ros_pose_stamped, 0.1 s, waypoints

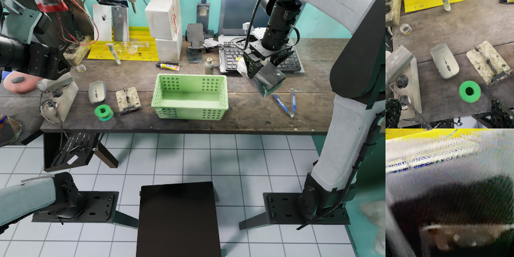R 383 -220 145, 0 1 -100, 48 -88 -1, 86. L 291 343 243, 64 -3 -77, -20 -97 -13, 76. Camera -79 -7 551, 52 1 -86, 1 -100 0
right_pose: {position: {x: 0.3832, y: -0.2195, z: 0.1451}, orientation: {x: -0.969, y: -0.246, z: 0.001, w: 0.003}}
right_gripper: {position: 0.0859}
left_pose: {position: {x: 0.2909, y: 0.3430, z: 0.2434}, orientation: {x: -0.933, y: 0.119, z: -0.338, w: 0.029}}
left_gripper: {position: 0.0762}

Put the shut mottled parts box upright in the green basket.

right_pose: {position: {x: 0.3727, y: -0.1596, z: 0.1851}, orientation: {x: -0.912, y: -0.410, z: -0.030, w: 0.009}}
right_gripper: {position: 0.0454}
left_pose: {position: {x: 0.2960, y: 0.3331, z: 0.1984}, orientation: {x: -0.948, y: 0.212, z: -0.233, w: 0.035}}
